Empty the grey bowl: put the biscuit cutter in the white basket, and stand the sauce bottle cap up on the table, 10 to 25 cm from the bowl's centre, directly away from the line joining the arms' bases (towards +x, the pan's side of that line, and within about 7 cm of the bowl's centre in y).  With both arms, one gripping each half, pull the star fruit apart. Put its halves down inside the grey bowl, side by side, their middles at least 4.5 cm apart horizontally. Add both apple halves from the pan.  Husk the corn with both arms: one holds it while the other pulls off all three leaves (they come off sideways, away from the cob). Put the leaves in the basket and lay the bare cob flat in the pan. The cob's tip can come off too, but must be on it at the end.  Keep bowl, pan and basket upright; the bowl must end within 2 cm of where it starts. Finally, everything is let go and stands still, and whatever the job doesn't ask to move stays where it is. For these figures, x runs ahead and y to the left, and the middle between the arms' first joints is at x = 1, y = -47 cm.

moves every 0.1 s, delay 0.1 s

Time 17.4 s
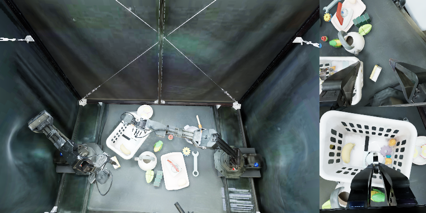C563 R463774347458589519541500591010 L442758284559581491450527418061

R499504504499500499491
R498503505500500501491
R498502505500500502491
R498501505500499502491
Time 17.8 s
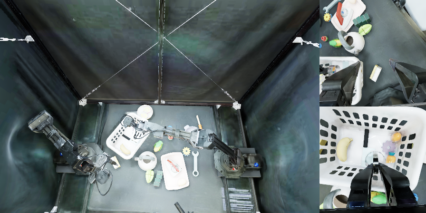C563 R464783346463592516541500591010 L442758284559581491450527418061

R499501506
R498498507501500503491
R498497508502500503491
R498492508502500504491
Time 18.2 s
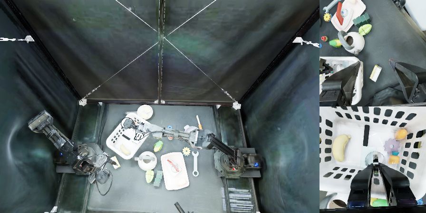C563 R464790346465593514540501592010 L442758284559581491450527418061

R498490508502500504491
R498489508502500504491
R497488508502500504491
R498490508502500504491
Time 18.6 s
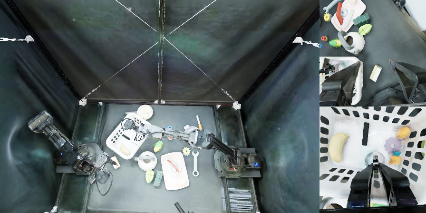C563 R464793346465593514540501592010 L442758284559581491450527418061

R497487508502501504491
R498486507501501504491
R499486506501500503491
R499486506501500503491
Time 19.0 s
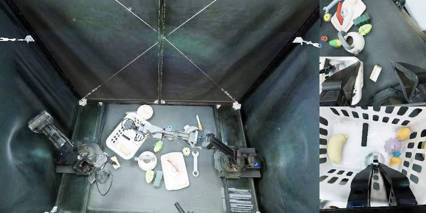C563 R464794346464592515540501592010 L442758284559581491450527418061

R499488506501500503521
R499490506501500503521
R499489506502500503516
R498484507502500504500
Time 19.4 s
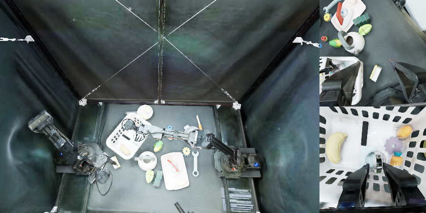C563 R464796346465593514540501591027 L442758284559581491450527418061

R497483506502500504500
R498482506502500503500
R497481505502500503500
R498482506501500503500
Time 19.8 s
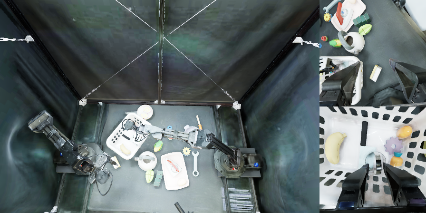C563 R464796346465592515540501591029 L442758284559581491450527418061

R497482506501500504500
R496481506502500504500
R496481506502500504500
R497481506502500504500
R497482506502500504500
R497481506502500504500
R497481506501500504500
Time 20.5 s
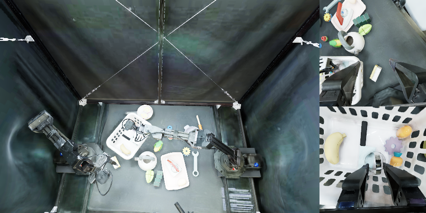C563 R464796346465592515540501591029 L442758284559581491450527418061

R498481506501500503500
R498481506502500503500
R497481506502500504500
R496481505502500504500
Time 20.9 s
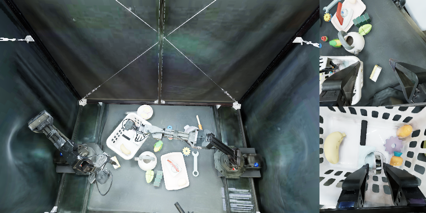C563 R465796346465593515541501591029 L442758284559581491450527418061

R496481506502500504500
R497481506502500504500
R497481506502500504500
R497481506502500504500
R498481506501500503500
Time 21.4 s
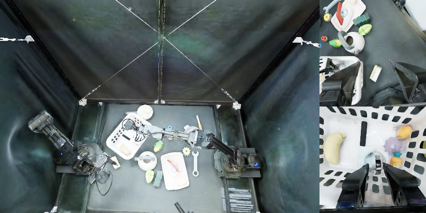C563 R464796347465592515541501591029 L442758284559581491450527418061

R498481506501500503500
R497482505501500504500
R496481505501500504500
R496482504501500504500
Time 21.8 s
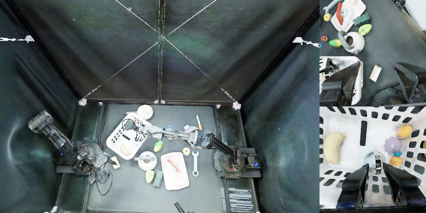C563 R465796346465593515541501591029 L442758284559581491450527418061

R497482504502500503500
R497481504502500504500
R497467504502500506500
R498452504503500508500
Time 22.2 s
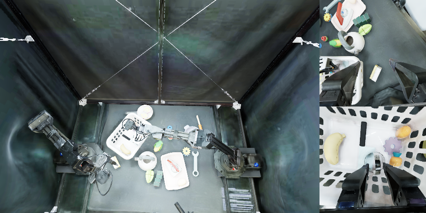C563 R465796347465592515541500591029 L442758284559581491450527418061

R500431505504500511500
R501417505505501513500
R513423512501507512500
R524436518497512510500
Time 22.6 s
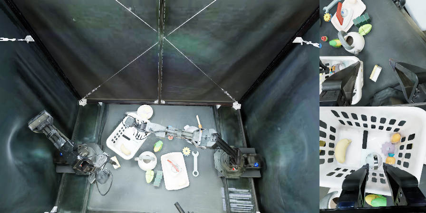C563 R465781347458589518542501591029 L442758284559581491450527418061

R533457525493516506515
R537473530491519504515
R526481523494513503509
R525485519494513503500
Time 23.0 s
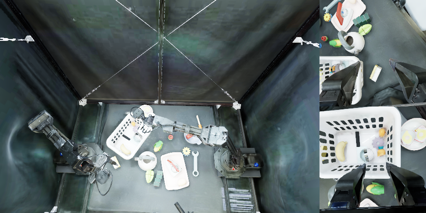C563 R475774354459589518557510581042 L442758284559581491450527418061

R529489517492515502500
R522487513494511502500
R525489517494513502500
R530490516492515501500
